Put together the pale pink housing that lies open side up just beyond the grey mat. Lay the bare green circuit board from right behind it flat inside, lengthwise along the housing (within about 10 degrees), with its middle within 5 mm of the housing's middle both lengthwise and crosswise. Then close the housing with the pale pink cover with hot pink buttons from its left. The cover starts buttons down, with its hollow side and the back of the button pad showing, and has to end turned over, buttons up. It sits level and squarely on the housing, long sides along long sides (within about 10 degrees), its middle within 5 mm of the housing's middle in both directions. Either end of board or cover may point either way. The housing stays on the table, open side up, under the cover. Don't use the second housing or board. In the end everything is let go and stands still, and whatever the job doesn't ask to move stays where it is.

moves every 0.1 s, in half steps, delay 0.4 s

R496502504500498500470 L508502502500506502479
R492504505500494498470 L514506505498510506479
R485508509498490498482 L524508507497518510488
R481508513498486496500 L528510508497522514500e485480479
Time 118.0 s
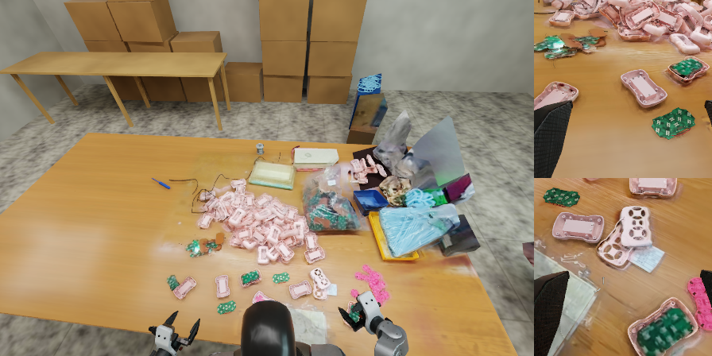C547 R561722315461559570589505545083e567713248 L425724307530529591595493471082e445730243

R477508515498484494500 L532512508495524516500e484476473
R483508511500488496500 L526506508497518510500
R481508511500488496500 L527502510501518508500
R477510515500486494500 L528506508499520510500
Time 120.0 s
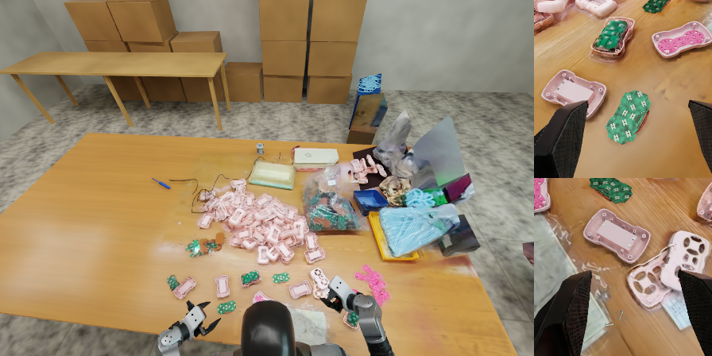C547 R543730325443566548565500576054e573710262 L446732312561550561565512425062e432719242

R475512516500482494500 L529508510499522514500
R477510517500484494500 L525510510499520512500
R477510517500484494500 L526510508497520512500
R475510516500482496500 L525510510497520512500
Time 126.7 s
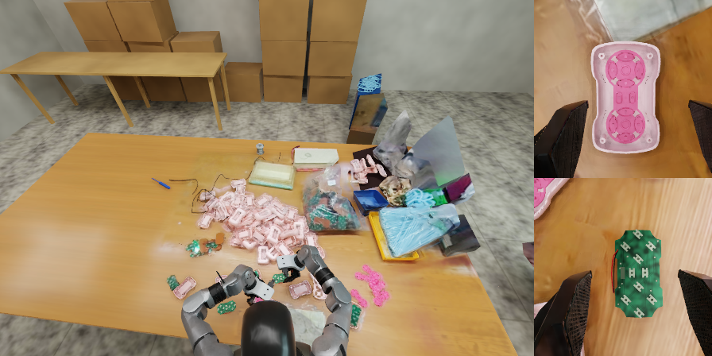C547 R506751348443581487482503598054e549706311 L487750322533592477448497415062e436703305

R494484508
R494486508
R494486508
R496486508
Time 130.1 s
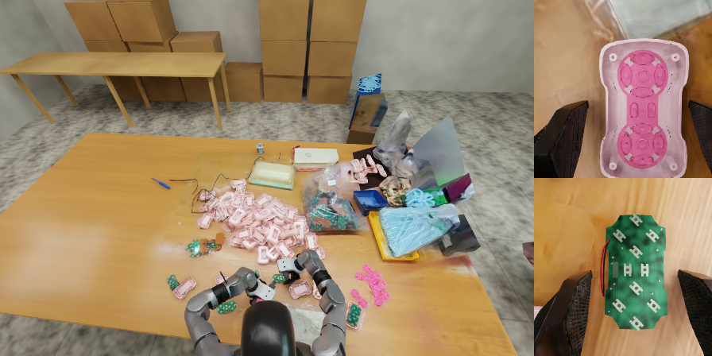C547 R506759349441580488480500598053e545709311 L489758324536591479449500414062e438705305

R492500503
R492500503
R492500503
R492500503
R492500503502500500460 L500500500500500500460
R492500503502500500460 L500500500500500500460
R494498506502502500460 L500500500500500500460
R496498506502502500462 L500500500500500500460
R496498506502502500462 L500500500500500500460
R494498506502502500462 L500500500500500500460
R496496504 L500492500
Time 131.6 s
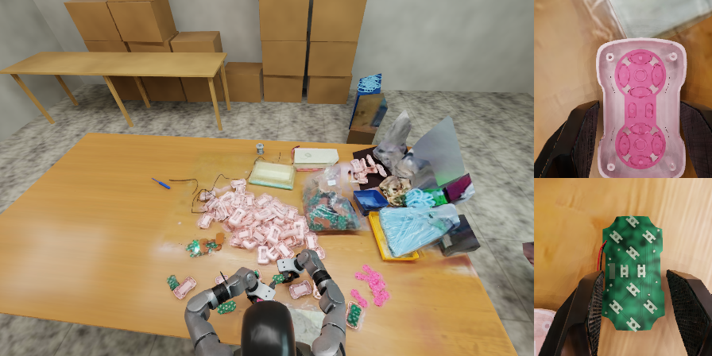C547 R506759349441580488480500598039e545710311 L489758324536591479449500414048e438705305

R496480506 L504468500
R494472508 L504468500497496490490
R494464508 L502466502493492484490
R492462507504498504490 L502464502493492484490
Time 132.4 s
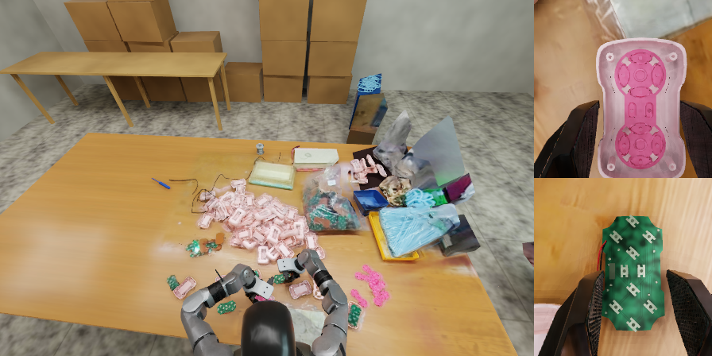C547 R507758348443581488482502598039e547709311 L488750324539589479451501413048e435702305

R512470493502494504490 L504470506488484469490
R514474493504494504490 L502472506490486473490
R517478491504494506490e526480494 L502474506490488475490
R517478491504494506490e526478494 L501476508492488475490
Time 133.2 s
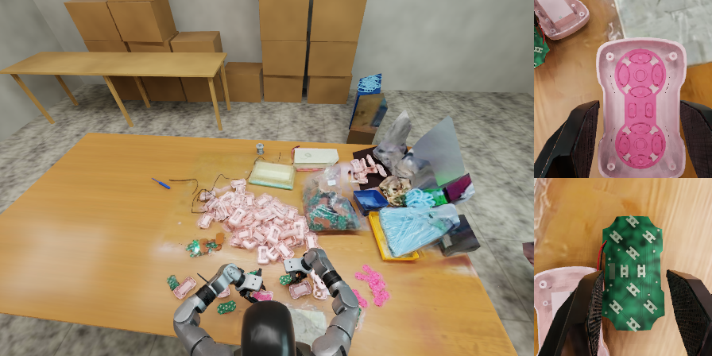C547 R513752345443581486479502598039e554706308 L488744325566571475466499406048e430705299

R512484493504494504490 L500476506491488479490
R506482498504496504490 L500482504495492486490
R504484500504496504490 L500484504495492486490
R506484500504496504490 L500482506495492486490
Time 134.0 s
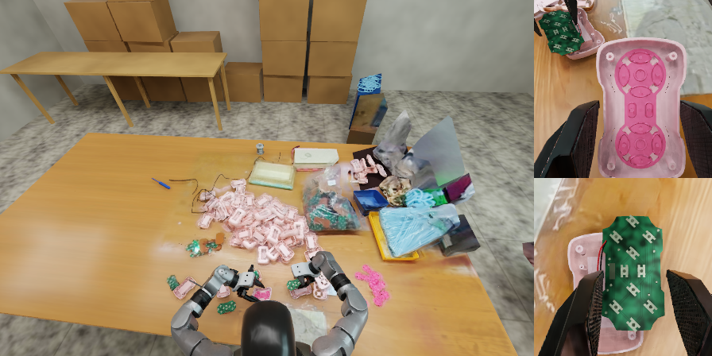C547 R520752340445581482474504596039e560704305 L488740325581554478477495403048e428707296

R502486502504496504490 L500484504497494488490
R498486502504496506490 L500486504499496490490
R502486506504498504490 L500486504497494490490e494492498
R502486506 L500486504495494488490e494492498
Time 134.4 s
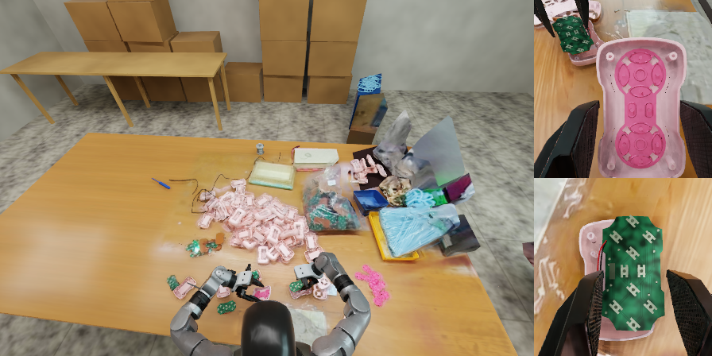C547 R524753339445582481473504596039e561703304 L487738326586547480481492402048e428708295

R504488504 L498486502493492488490
R504488502 L500486504495492486490
R504488502 L500484504495492488490
R502488502504498504490 L500484504495494486490
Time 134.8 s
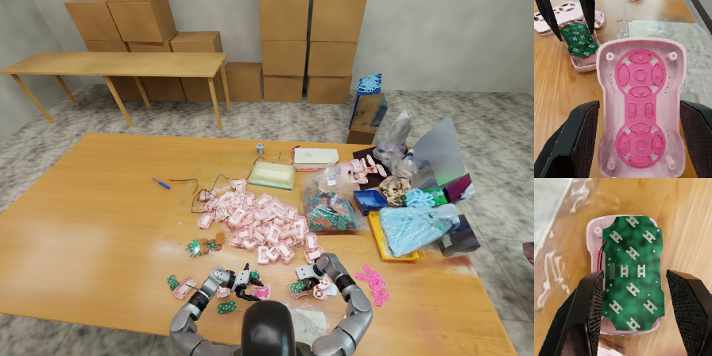C547 R524753338445581481471503596039e562702304 L487737326588543481483492402048e427709294

R502488504504498504490e502484504 L500484504497494488490
R502486506e502482504 L498486506497492488490
R504488504504498502490 L500484504497492488490
R502488504 L500484504497494488490
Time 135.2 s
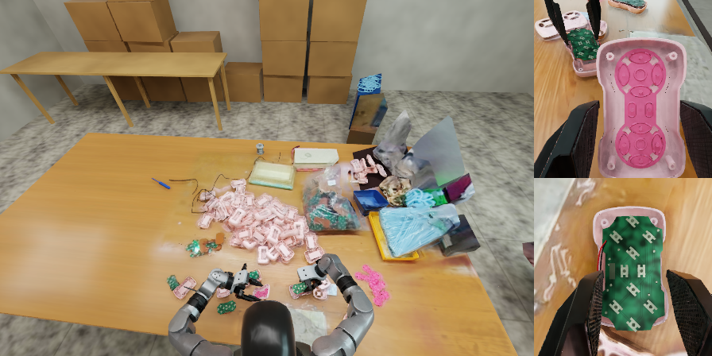C547 R526753337446581480471504596039e563702303 L487736326592536483486488402048e427708293

R500486508506500504490 L500486504499496492490
R495486510 L500488504500498494490
R495486510 L500490502
R493486510 L500492502
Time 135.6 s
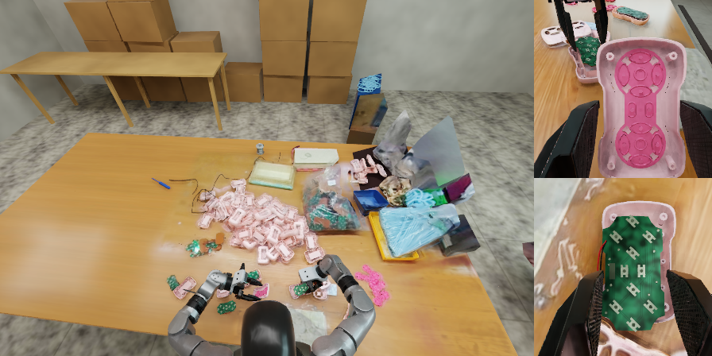C547 R527753336446581479469504595039e563701303 L487735326594531485488487402048e426709292

R495486510 L500492502
R495486510 L500492502
R495486510 L500492502
R495488510 L500492502
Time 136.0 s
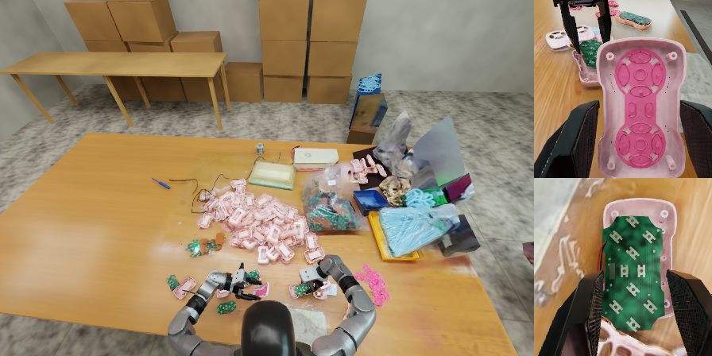C547 R528753336446581479469504595039e564700303 L487734327595529486490487401048e426709292

R495488510 L500492502
R495486510 L500494502
R495486510
R495486510
R495488510
R491488509
R488490507504502506490
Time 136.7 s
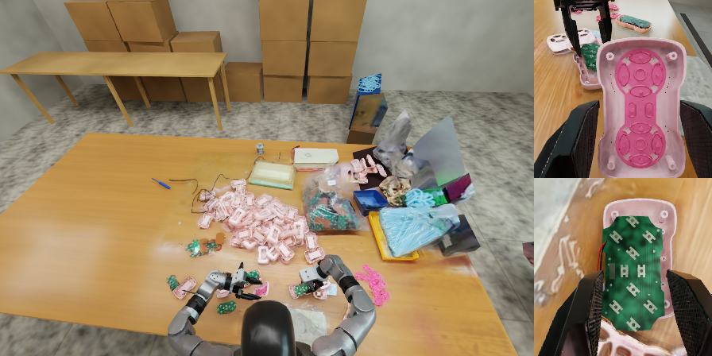C547 R528753336446581479469503595039e564700303 L487733327595528487490487401048e426709292

R486490507504500506490
R486492507504500506490
R486494507504500506490
R486496507504502506490
R488496507506502506490
R490494507504500506490
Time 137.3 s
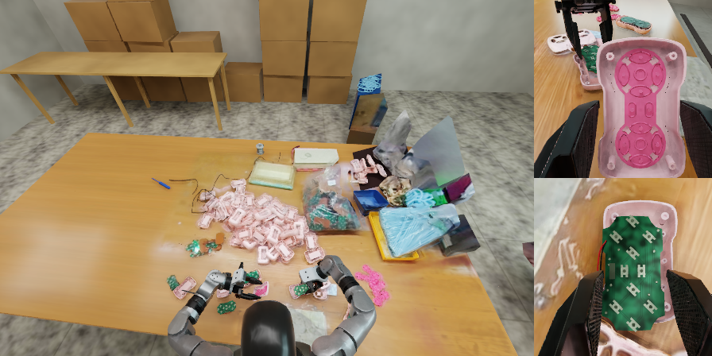C547 R528754335445581479469503595039e564701303 L487733327595528487490487401048e426709292

R490494507504500506490
R491494509
R493492510
R491490509
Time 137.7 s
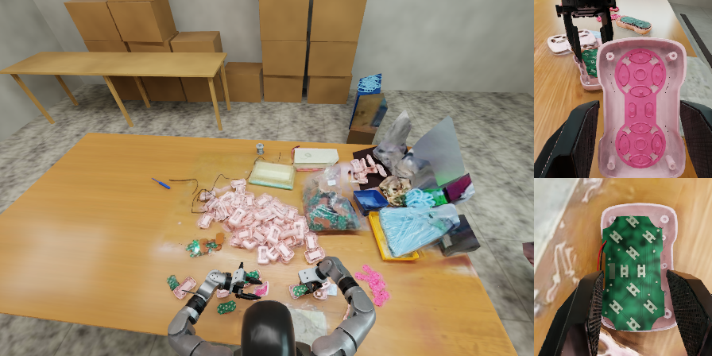C547 R526755335444580480470502595039e564701303 L487733327595528487490487401048e426709292

R493490510
R493490510
R493488510
R494488508
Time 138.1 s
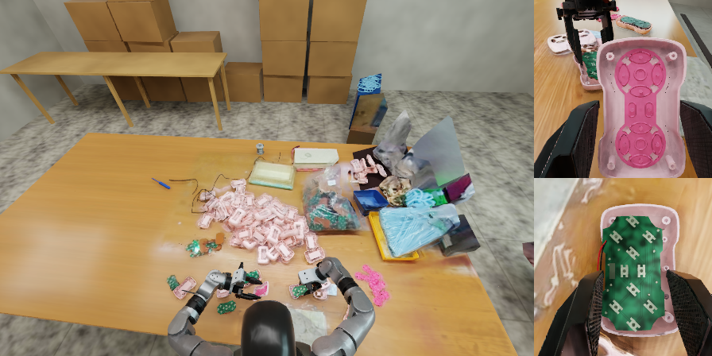C547 R526756335443580480470502595039e563702303 L487733327595528487490487401048e426709292

R494488508
R492488507
R493488510
R493488510
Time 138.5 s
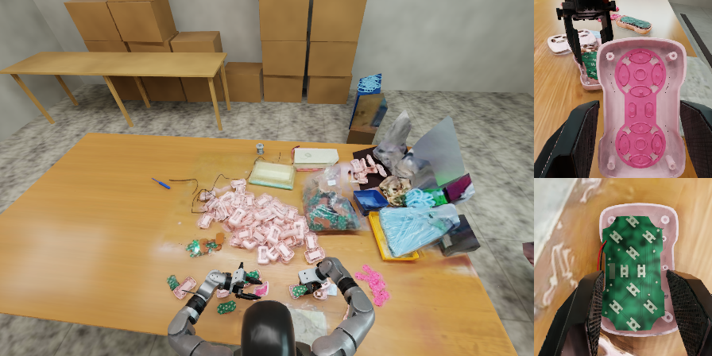C547 R526756335443580480470502595039e563702303 L487733327595528487490487401048e426709292

R495488510
R493488510
R493488510
R493490510
R493490510
R496490508
R496490508
R496490508
R493490510
R493488510
R495490510
R496490508
R495490510
R494490508
R494490508
R494488508
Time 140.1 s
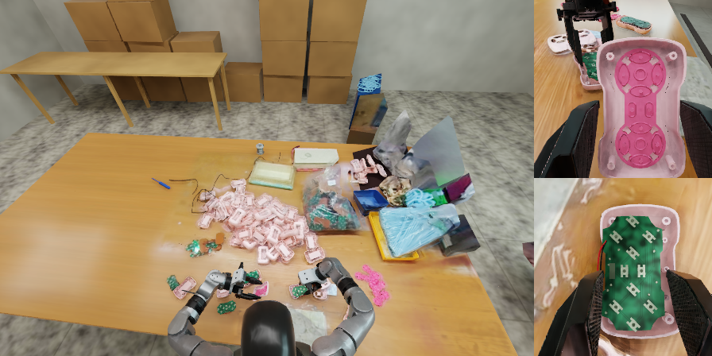C547 R526756335443580480470502595039e563702303 L487733327595528487490487401048e426709292

R494490508
R494490508
R494490508
R494490508
R494490508
R496490508
R496490508504500502490
R495490510
R495490510
R496490508
R496490508
R496490508
R496490508
R496490508
R496490508
R496490508
R496490508
R498492508
R498492508
R498492508
R498492508
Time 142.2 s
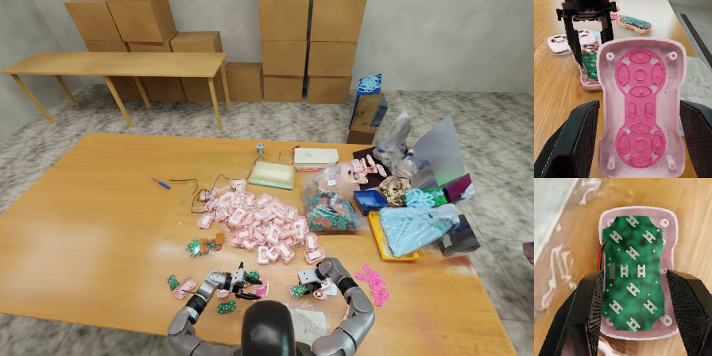C547 R526756335443580481470501595039e563702303 L487733327595528487490487401048e426709292

R498492508
R495490512506502502490
R495490514508502504490
R495490514506500504490
R497490510
R498492508
R496490506
R496490508
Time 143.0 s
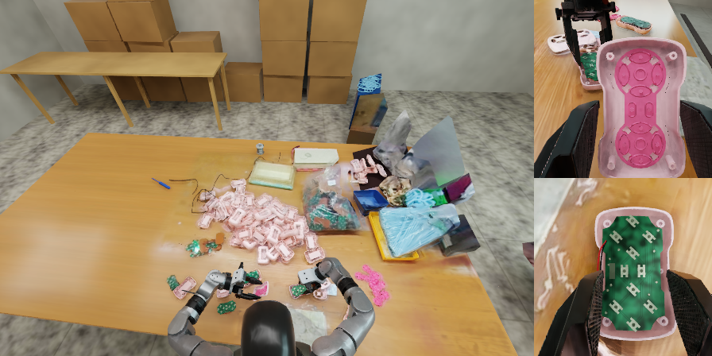C547 R525755336442579482470499595039e563702303 L487733327595528487490487401048e426709292

R496490508
R496490508
R496490508
R496490508
R496492508
R496494506
R496496504
R496496502
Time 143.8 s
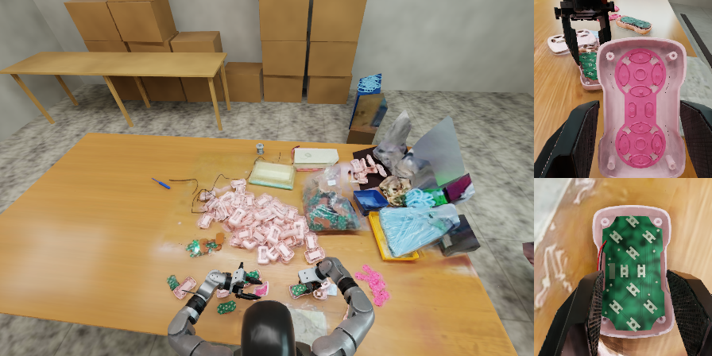C547 R526756336442579482470499595039e563702303 L487733327595528487490487401048e426709292

R496496502
R496496502
R496496502
R496496502
R496496502
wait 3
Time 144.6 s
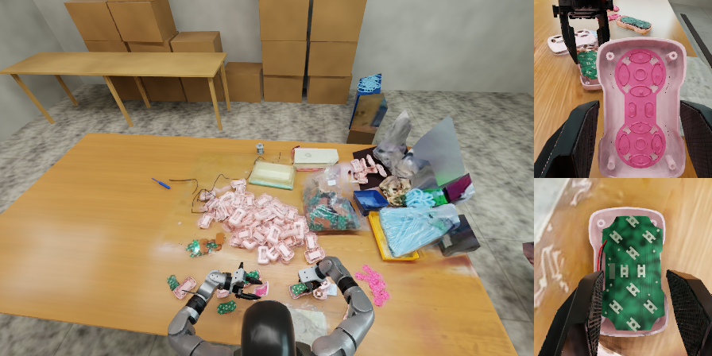C547 R525755337441579483470498595039e563702303 L487733327595528487490487401048e426709292

hold
R502502496502502498490
R505504490
R505508490
R504512492
R504510496
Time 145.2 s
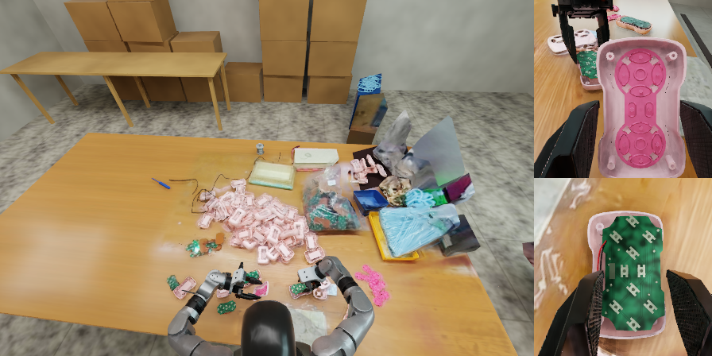C547 R525754337441579483470498595039e563702303 L487733327595528487490487401048e426709292

R504510496
R504510494
R504510494
R504508494498498496514
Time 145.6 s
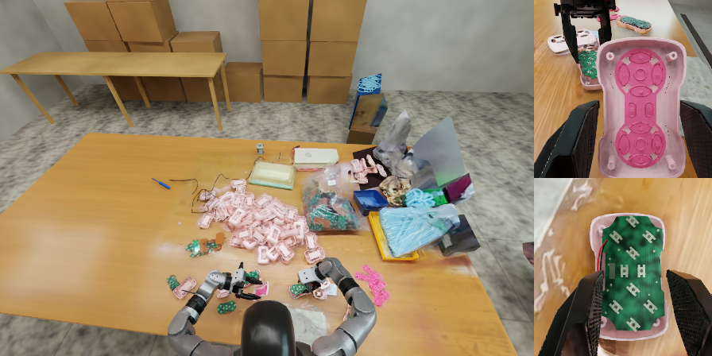C547 R525754337441579485471496596039e564702302 L487733327595528487490487401048e426709292

R504508494498498496510
R504508494498498498508
R502506496
R502506496
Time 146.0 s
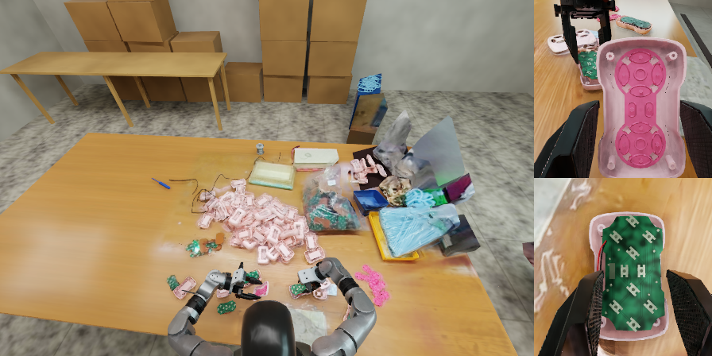C547 R525755337441579485471496596039e564702302 L487733327595528487490487401048e426709292

R504506496
R504498496 L502496500496498496490
R502490496 L504494500495494492490
R500478496496502500518 L506488502491490485490
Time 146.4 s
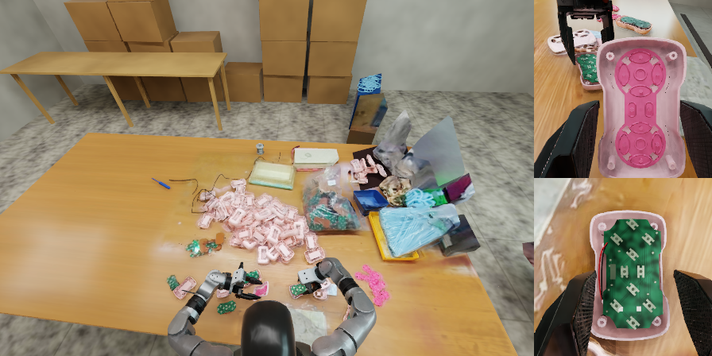C547 R525755337441579485471496596048e564702302 L487733327595528487490487401048e426709292

R498470500494504504518 L508486502491490481490
R496466500492506505511 L510484505491490479490
R496472500492504505500 L510484503491490481490
R494472500490506507500 L510484505491490481490
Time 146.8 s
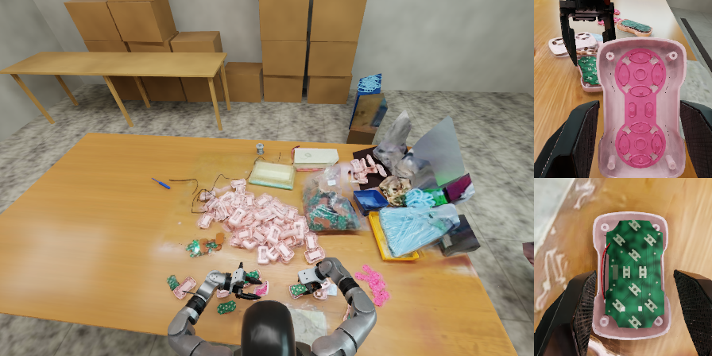C547 R525754336441579484470497595051e564701302 L487733327596525488492485401048e426710291

R490470501485508511500 L510482505491488479490
R488468501483512513500 L510482505489488477490
R490472501485512511500 L510482503491490479490
R488472501485510511500 L512482503491490479490
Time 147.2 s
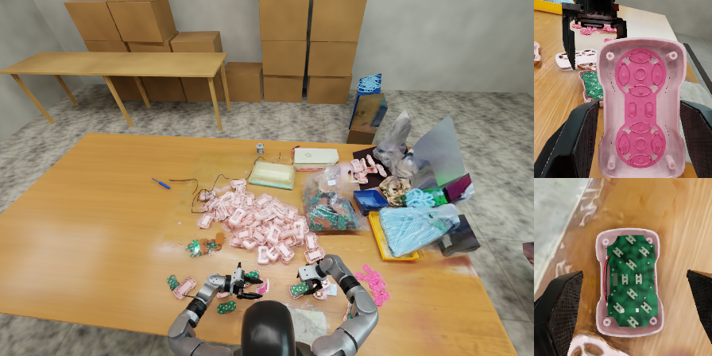C547 R524749336439577482472500596065e565699302 L488731328598516493496481402048e426711290

R488470501483510513500 L512482503491490479490
R486468503481512515500 L512482503489488477490
R488474501483510513500 L510482503491490479490
R488472501483510513500 L510482503491490479490
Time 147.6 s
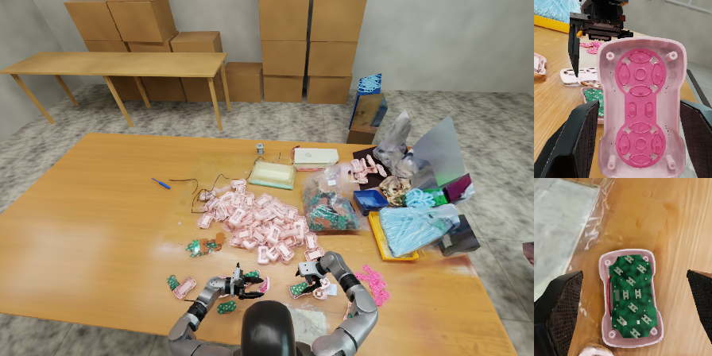C547 R522744336433571479477507597065e565698303 L489728329600504500501475403048e426714288

R486470501483510513500 L510482503491490477490
R484468503483510515500 L510482503489488477490
R486472501485510513500 L510484503491490479490
R486472501483510513500e498486506 L510482501491490479490
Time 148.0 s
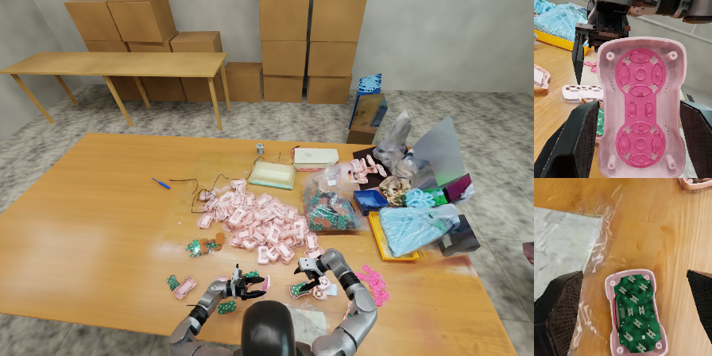C547 R520738337426563477482515597065e564698303 L491726330599492507504470405048e427716286

R486470501483510515500e498484506 L510482501491490479490
R488472501481512515500 L510482501489490479490
R490478501479512513500 L510484501491492479490
R490474503481512511500 L510484501491490479490
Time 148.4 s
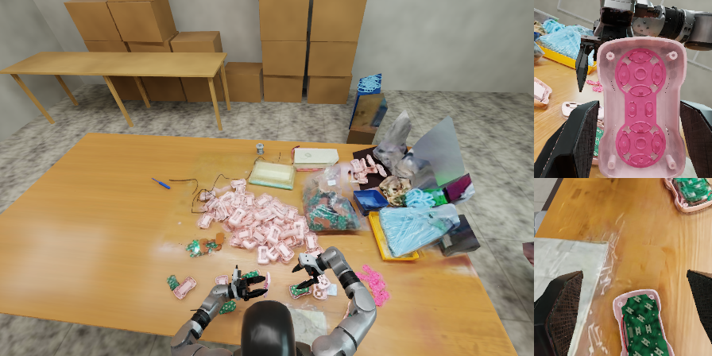C547 R517733337420555476486523596065e564697304 L492723330597482514507464407048e428719284

R490470503481512513500 L510484501489490479490
R488468501481512515500 L510482501489488477490
R488470503485510513500 L510484501491490479490
R488470503485510513500 L510484501491490479490
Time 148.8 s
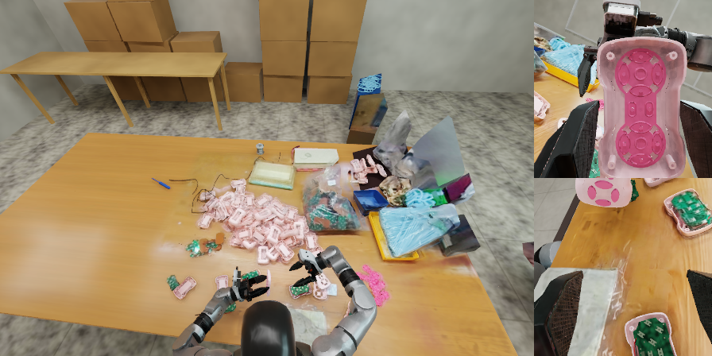C547 R514728337414545475489532594065e564695305 L494720331593472522508458410048e429721282

R488468503483510513500 L510484501491490479490
R486466503481510515500 L510482499489490477490
R490470503485510513500 L508484497491492481490
R490472503485510511500 L508486497491492481490
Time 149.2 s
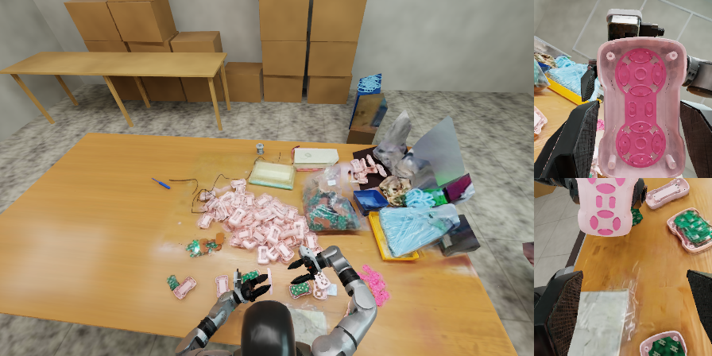C547 R512723337410536476492541591065e564695305 L495718332588463530510452413048e431724280

R490474503487510511500 L510486497491494481490e523522481
R490476503485508511500 L510488497491494481490
R492476503489508511500 L510488497493494486490
R494480502489508509500 L510490497495494490490
